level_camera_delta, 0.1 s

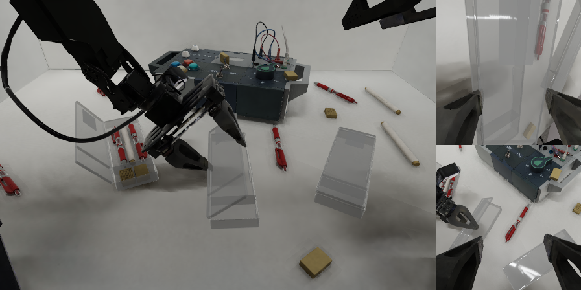R 174 57 316, -41 69 59, 86 9 49, 68. L 4 255 331, 69 73 4, 73 -69 1, 66. Camera 312, 0 59 81, 100 0 0

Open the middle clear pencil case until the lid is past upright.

R500500500500500500500 L493497503499496487490
